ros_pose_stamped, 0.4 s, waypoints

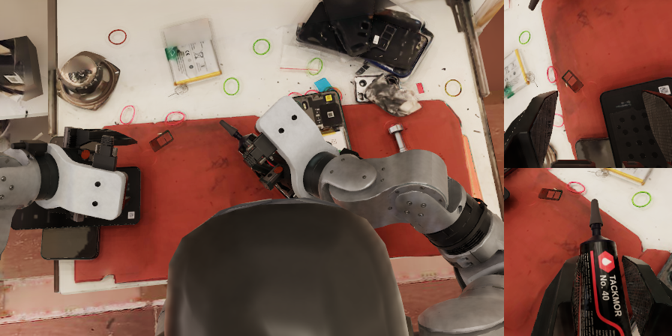R 246 -8 58, 52 55 -65, 66 -74 -10, 30. L 229 148 67, 19 -61 -77, -87 26 -42, 64. Camera 44 20 731, 26 -3 -97, -10 -100 0
right_pose: {position: {x: 0.2456, y: -0.0079, z: 0.0577}, orientation: {x: -0.857, y: -0.304, z: -0.371, w: 0.188}}
right_gripper: {position: 0.0304}
left_pose: {position: {x: 0.2295, y: 0.1482, z: 0.0674}, orientation: {x: 0.513, y: -0.788, z: 0.327, w: 0.090}}
left_gripper: {position: 0.0639}

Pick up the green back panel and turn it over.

right_pose: {position: {x: 0.2496, y: 0.0050, z: 0.0516}, orientation: {x: -0.884, y: -0.198, z: -0.380, w: 0.186}}
right_gripper: {position: 0.0000}
left_pose: {position: {x: 0.2268, y: 0.2115, z: 0.0610}, orientation: {x: 0.591, y: -0.757, z: 0.251, w: 0.127}}
left_gripper: {position: 0.0713}
